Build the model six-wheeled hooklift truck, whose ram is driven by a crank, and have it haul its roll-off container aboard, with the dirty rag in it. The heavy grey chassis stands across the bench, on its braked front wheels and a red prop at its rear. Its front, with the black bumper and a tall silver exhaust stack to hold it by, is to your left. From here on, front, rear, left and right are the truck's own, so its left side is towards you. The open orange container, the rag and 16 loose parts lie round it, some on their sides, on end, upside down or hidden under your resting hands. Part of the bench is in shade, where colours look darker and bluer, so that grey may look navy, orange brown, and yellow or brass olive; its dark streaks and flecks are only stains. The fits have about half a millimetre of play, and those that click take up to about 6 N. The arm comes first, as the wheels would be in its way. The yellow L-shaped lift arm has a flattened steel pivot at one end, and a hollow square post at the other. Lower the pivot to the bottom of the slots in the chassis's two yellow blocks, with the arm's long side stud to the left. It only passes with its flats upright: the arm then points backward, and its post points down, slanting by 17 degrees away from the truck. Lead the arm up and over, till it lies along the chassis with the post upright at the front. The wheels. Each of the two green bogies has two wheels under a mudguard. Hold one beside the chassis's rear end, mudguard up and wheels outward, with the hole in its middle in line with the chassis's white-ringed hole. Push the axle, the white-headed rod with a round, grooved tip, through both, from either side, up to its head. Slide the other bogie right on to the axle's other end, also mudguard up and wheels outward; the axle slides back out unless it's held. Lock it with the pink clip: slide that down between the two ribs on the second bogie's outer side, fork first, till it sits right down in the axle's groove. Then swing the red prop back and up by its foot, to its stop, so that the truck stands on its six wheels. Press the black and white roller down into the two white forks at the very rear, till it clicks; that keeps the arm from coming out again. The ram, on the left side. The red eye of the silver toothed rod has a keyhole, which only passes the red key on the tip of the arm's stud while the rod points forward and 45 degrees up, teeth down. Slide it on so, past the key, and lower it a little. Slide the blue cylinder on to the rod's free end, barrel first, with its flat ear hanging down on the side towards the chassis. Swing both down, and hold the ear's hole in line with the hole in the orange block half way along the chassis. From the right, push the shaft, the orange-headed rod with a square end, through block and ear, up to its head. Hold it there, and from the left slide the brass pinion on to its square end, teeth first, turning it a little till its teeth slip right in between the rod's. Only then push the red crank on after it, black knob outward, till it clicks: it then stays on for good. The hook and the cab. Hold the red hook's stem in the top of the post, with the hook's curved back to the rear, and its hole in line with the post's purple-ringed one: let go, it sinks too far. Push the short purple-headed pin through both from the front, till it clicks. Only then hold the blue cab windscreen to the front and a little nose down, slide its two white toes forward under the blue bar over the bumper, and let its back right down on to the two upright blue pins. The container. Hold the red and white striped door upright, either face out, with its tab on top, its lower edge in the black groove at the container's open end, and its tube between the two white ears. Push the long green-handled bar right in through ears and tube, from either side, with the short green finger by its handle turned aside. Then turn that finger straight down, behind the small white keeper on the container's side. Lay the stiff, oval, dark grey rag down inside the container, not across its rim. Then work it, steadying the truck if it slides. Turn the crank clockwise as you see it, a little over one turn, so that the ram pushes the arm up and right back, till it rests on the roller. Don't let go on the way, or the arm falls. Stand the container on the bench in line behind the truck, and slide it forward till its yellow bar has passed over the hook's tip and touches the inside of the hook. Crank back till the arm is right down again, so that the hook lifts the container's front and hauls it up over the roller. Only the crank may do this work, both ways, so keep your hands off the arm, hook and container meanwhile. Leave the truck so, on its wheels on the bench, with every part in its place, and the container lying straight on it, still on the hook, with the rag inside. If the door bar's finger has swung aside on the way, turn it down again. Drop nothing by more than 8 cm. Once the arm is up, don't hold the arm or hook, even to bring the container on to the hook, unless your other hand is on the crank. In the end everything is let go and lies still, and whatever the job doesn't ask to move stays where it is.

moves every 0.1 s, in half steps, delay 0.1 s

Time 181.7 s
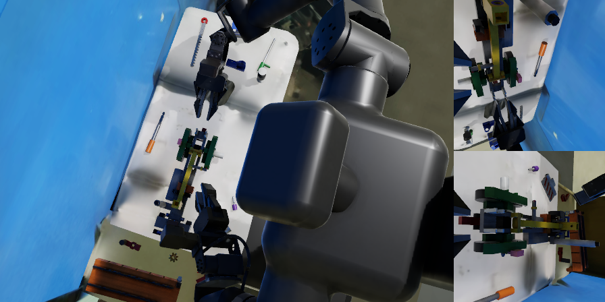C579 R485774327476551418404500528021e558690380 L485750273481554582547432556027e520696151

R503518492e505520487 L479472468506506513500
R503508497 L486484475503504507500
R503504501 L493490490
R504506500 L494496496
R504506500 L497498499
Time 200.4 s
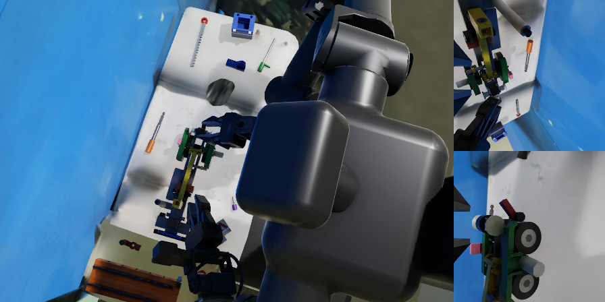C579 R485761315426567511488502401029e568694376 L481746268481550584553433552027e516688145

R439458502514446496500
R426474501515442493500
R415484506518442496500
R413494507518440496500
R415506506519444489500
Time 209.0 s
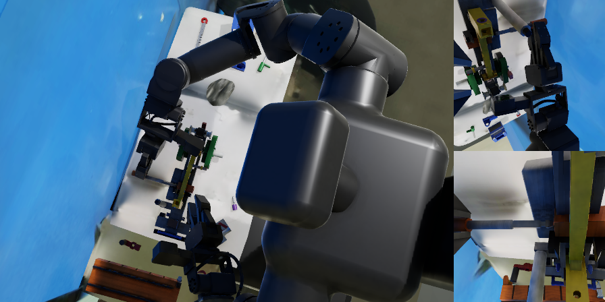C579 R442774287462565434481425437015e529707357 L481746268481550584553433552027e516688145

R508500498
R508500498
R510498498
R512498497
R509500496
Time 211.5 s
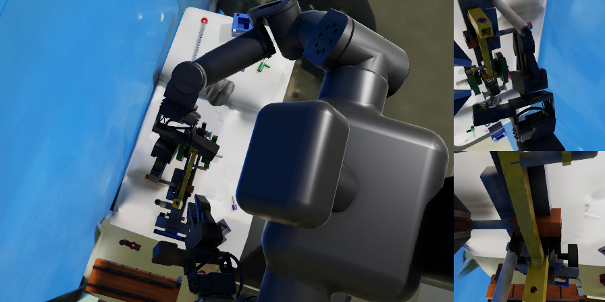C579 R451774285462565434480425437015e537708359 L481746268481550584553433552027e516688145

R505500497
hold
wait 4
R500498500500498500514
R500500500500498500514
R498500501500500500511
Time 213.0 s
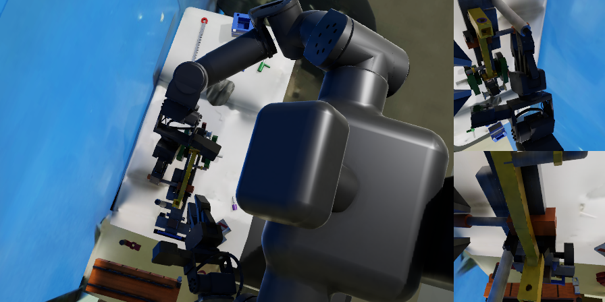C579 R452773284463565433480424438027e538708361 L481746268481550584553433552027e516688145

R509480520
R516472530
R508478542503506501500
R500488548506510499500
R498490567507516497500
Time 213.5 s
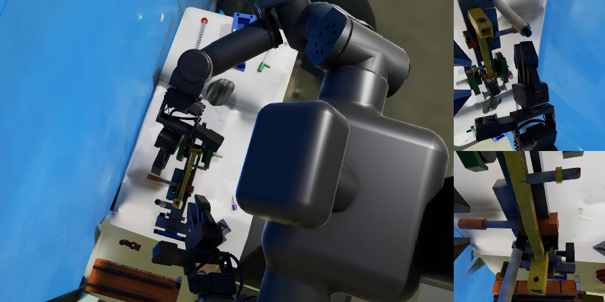C579 R453769293460566436478426437027e543705366 L481746268481550584553433552027e516688145

R496490583506520493500
R507494600501526484500
R515494610499532478500
R524498614498536472500
R531500611497538469500
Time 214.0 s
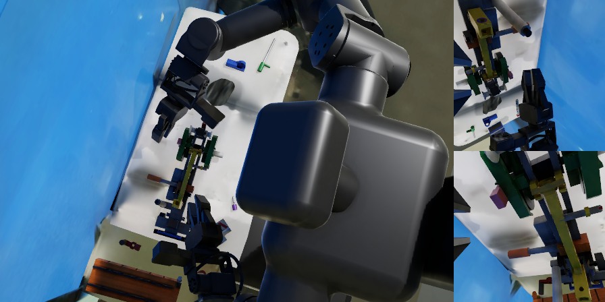C579 R455767318457574448450432446027e552698373 L481746268481550584553433552027e516688145

R537502609500538467500
R542506606502538466500e544476519
R544508605503538468500e542476514
R546510604505538467500
R544512605510536469500
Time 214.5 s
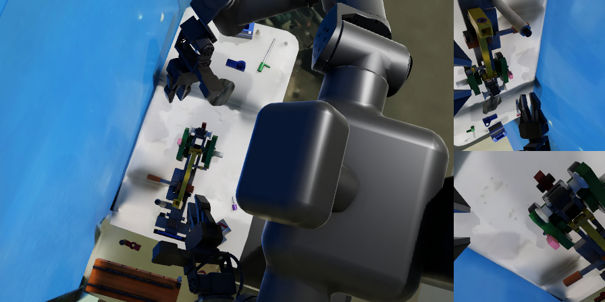C579 R466768346466586463416455471027e561691379 L481746268481550584553433552027e516688145

R541512604512534473500
R541512604514534474500
R539512608517534475500
R533510606518534476500
R532510608519534478500
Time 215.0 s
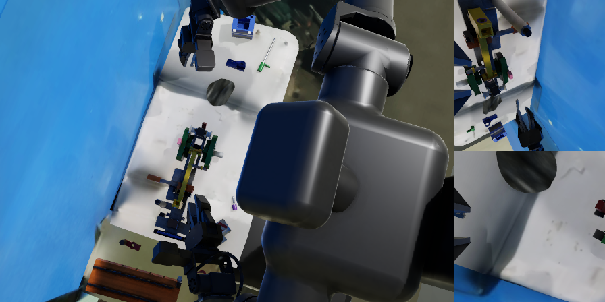C579 R477772377482597486402482499027e565685382 L481746268481550584553433552027e516688145

R525506603516532482500
R518500597516530482500e492508497
R511498581512524483500e484516494
R504502562507522486500
R501502546506516489500
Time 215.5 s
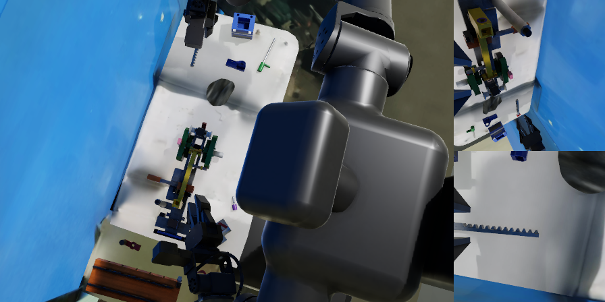C579 R482773397496600499402497520027e563686382 L481746268481550584553433552027e516688145

R497502532503510492500
R497502517502506495500
R497500508
hold
hold
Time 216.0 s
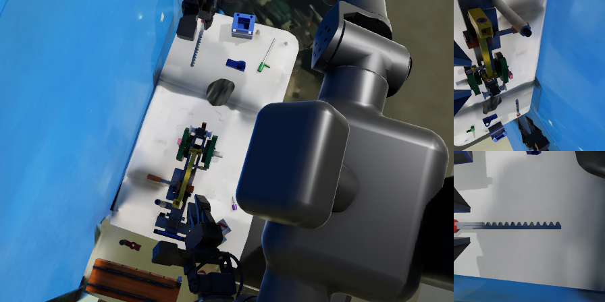C579 R482774400500600500403500525027e560688381 L481746268481550584553433552027e516688145

hold
R500510500
R500522500
R500530500499498503500
R500522500
R503522501
R500526500
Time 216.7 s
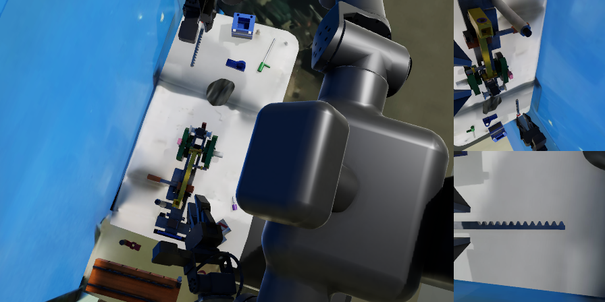C579 R482780401500600500403500524027e558690380 L481746268481550584553433552027e516688145

R499520498
R497514499
R498512501
R500510500
R498508501
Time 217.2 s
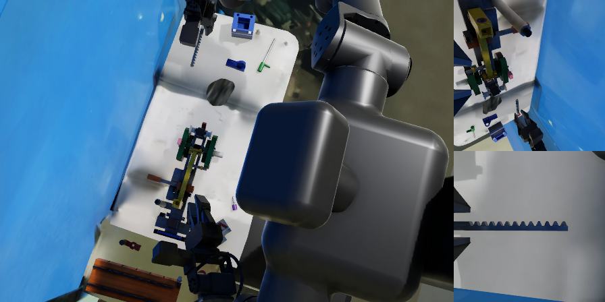C579 R482783401500600500403500524027e557692379 L481746268481550584553433552027e516688145

R498504501500500500472
R497502499500500500472
R498500501500500500485
R500500500500500500491
R500500500500500500491
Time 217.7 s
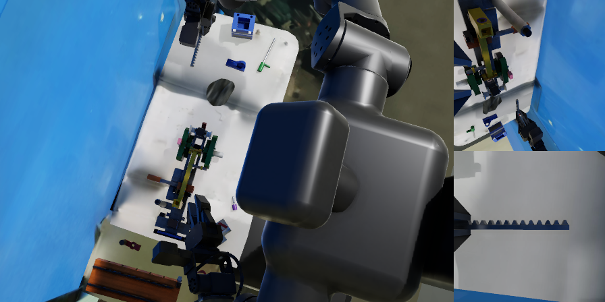C579 R482784401500600500403500524010e557691379 L481746268481550584553433552027e516688145

R500500500500500500491
R504490498
R505480497
R509458496
R515440493
R510458498
R504488498
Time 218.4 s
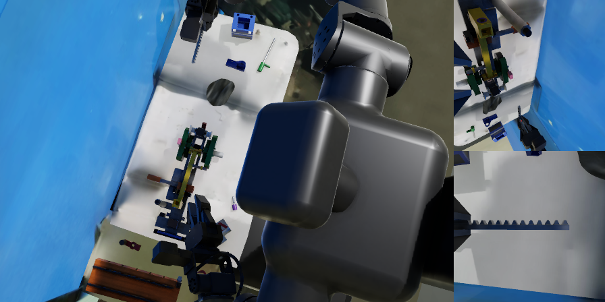C579 R484774400500600501403499524010e561688381 L481746268481550584553433552027e516688145

R502502495
hold
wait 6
R498482490499502507491 L494488507499488498494
R494466478498504514491 L490478516499476494494
R492460455495504522491 L491460528504462485500
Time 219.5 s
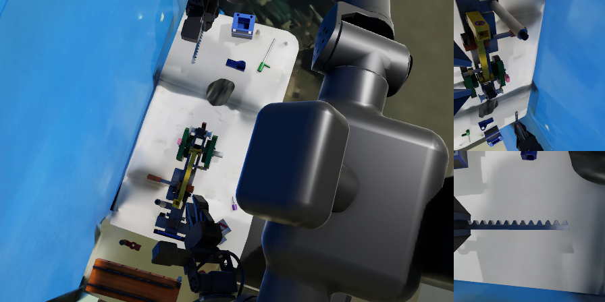C579 R483771397494600499404495526010e566685382 L480745269474551582547433557023e520691148

R490462430492506526491 L486450533504454480500
R491466409491506528491 L484440542506450471500
R490466397491506533491 L480436547507448464500
R492470391491506533491 L476440553508456461500
R492472391491508533491 L476448553509466458500
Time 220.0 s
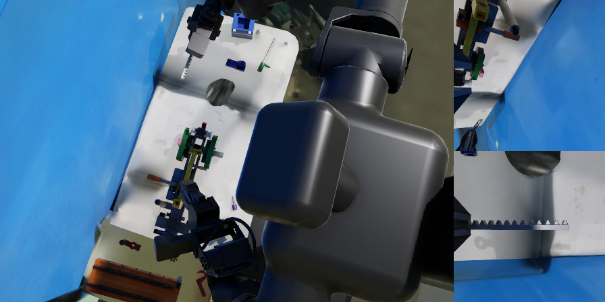C579 R478761375465593493411469534010e578681381 L475733278457562566497427568022e534706164

R491474390489508534491 L476464548510478465500
R490476388487508534491e550542455 L478480543510486469500e494548591
R488476389489508534491e547550445 L482500528504492476500
R488476389487508534491 L484504518504496485500
R488476387487508534491 L491504509501498493500
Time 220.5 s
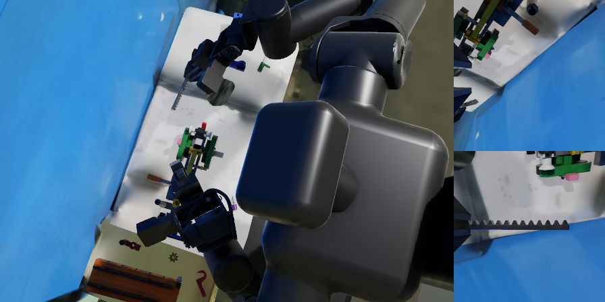C579 R474754347436576490429446545010e589689371 L471729287467569565470427562022e535718183

R489480386489508534491 L496500502
R488480384487508534491 Le488500492
R488480384486508533491 Le484500490
R488482393487508530491
R489482399489506529491
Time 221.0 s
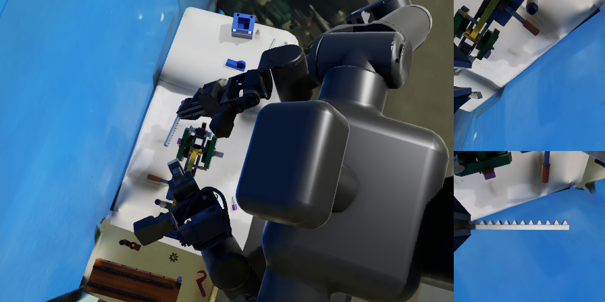C579 R470748319414550490453432556010e595700355 L471730287467569564469428562022e533719184

R490488421493506523491
R492490435493504519491
R492490455495502513491
R495496469497502508491
R496496486
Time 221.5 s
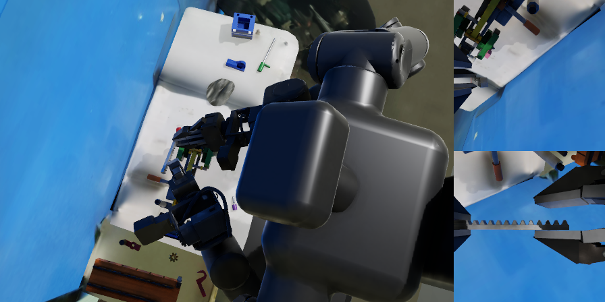C579 R468745305407536492467428561010e596706344 L471729287467569564469428562022e532719183

R498500496 Le490500493
Le490500493
hold
hold
hold
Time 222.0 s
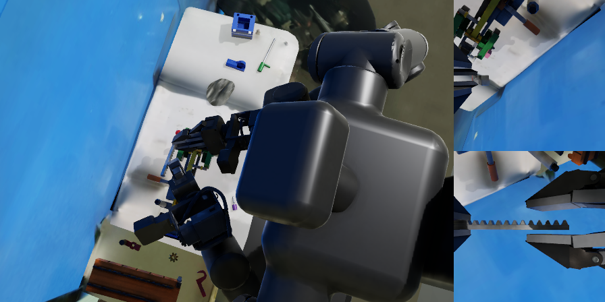C579 R468745304407536491467429562010e596707343 L471729287467569564469428562022e531719184

L493514514
L487526528
L487528528
L489524525
L492518517
L494514511e482504504
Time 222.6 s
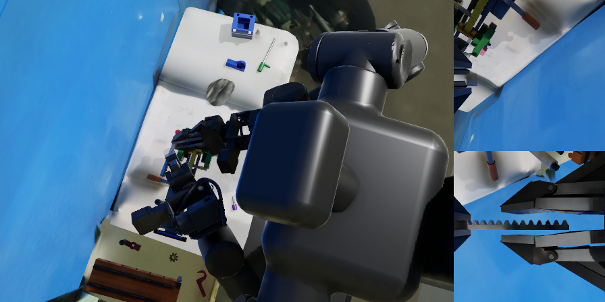C579 R468745304407535492467428561010e595707343 L468735293467569564469428562022e529721187

L497510508e479502498
L498508505
L499504503499500498478
L498504501499500498478
L500502500499500498488
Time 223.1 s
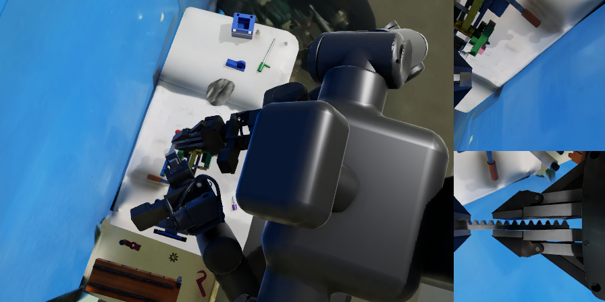C579 R468745304407535492467428561010e595707343 L467736294467569564469428562010e526721187

L500502500499500498490
L500502500500500500490
L500502500500500500490
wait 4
R502500499500500500514
R502500499500500500514
R502500499500500500511
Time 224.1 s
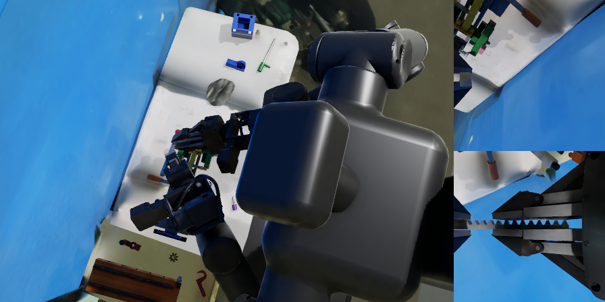C579 R468745304407535492467428561021e596707343 L467736294468569564469428562010e526721187

hold
hold
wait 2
R505496502
R509494505
R529488506
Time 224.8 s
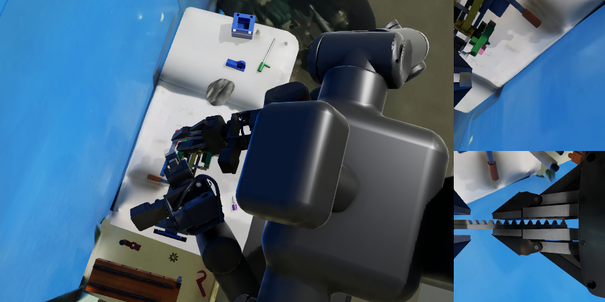C579 R469744304407535492467428561023e597705344 L467736294468569564469428562010e526721187

R546482505
R547488511497502497500 L505498491504500489490
R536492521496502495500 L511496482508502479490
R526498543493502494500 L515498465516498468490e501482453
R522502562490504493500 L518500452523496459490e511474438
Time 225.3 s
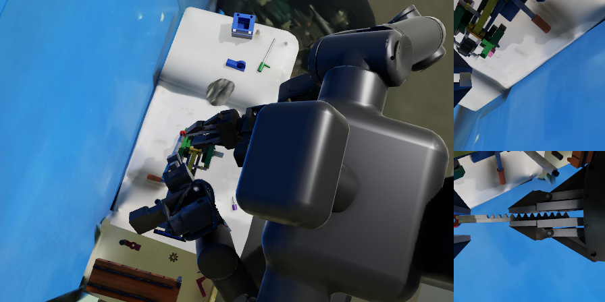C579 R478741309407537491466431565023e603697349 L470735292479568570458429556010e528718181

R515504566494504492500 L529510434533496461490
R508504556495504494500 L535516422541492466490
R504504538 L544532423526504499490
R504504529498502496500 L542540432513514534490
R503504516 L541534455500524548490
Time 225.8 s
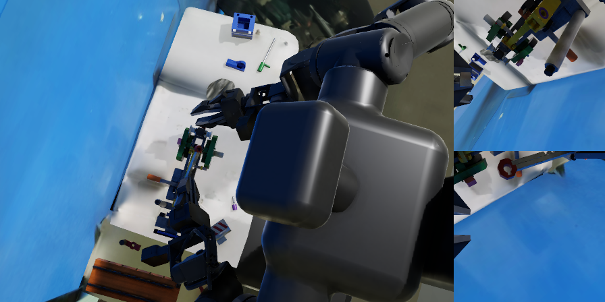C579 R481742321409541492465436569023e606689355 L479738277488546588454419536010e535705161

R501502506 L532532470488524556490
L525524486485524558490
L527524492481522555490
L525526502479518549490e522498505
L527530505475514542490e526506512
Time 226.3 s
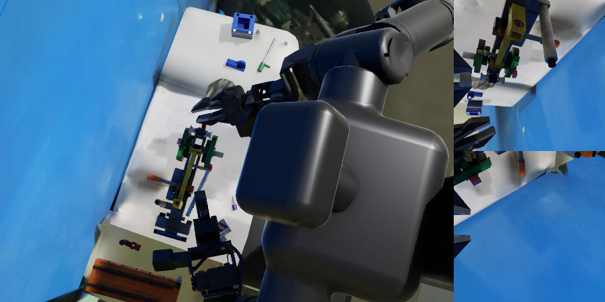C579 R481742322409541492465436569023e606689356 L485747272480553583508417555010e537698155

L517532512478506530490
L512536516482498519490
L504532518487494510490
L503524516492494502490
L498510510
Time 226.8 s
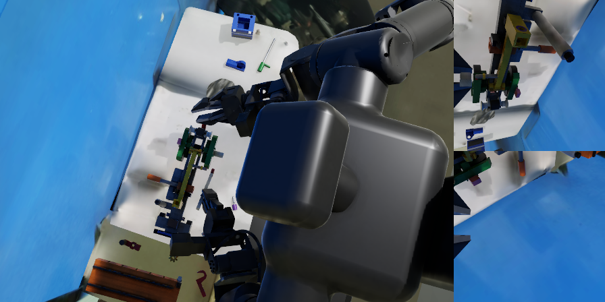C579 R481742322409541492465437569023e606689356 L487756274470562573521430568010e542701160

L500502504
hold
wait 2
L497498503499498498490
L494498505498496496490
L493496508
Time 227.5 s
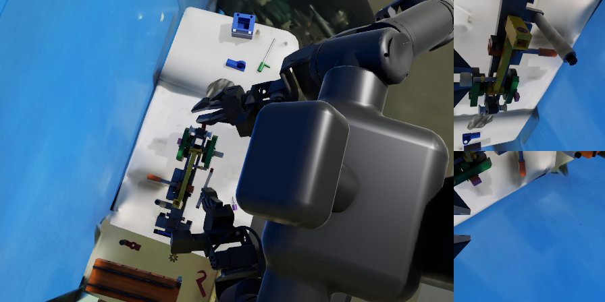C579 R481742322409541492465437569023e606689356 L487756275470563572519430569010e543702162

L490496507
L493498503
L490500502
L488500503
L486500504
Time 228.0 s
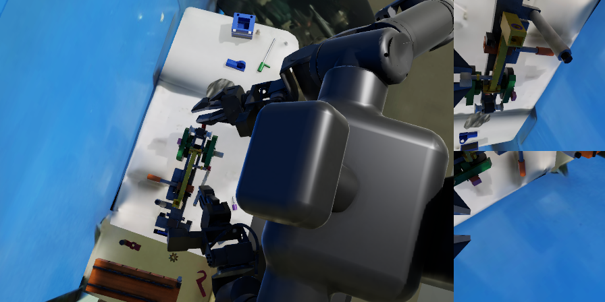C579 R481742322409541492465437569023e606689356 L485756276470563572519430569010e542704163

L492500502
L500500500
hold
hold
hold
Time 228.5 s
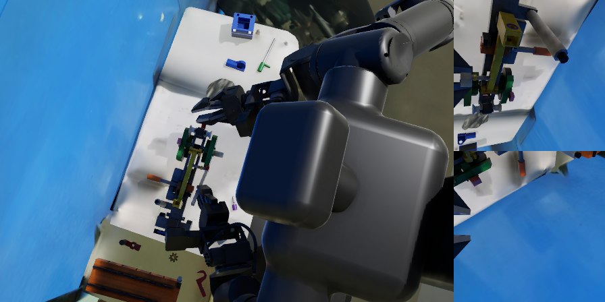C579 R481742322409541492465437569023e606689356 L484756276470563572519430569010e541705164

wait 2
L500500500501500502490
L494500501
L492502502
L488500503
L486500504
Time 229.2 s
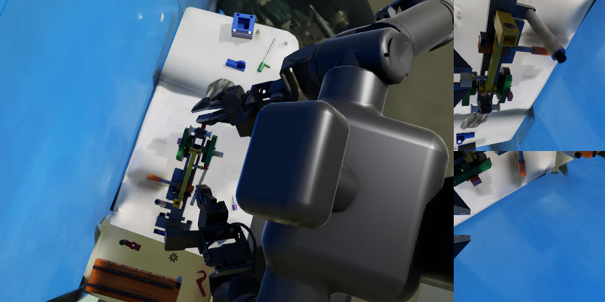C579 R481742322409541492465437569023e606689356 L483756277469562572519430569010e541705164

L490500502
L496500500
hold
hold
L498508492514500498490
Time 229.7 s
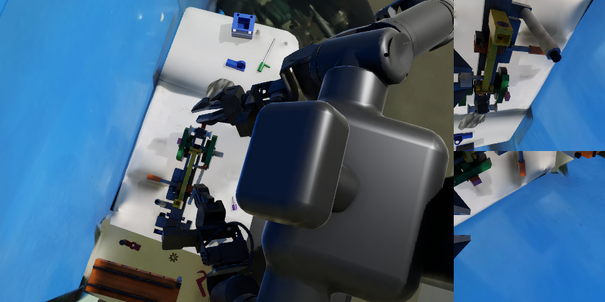C579 R481742322409541492465437569023e606689356 L482756277469562572519430569010e540705164

L498514486526498495490
L497522479527498492490
L496524482527500492490
L494526483526500490490
L494526483526500490490
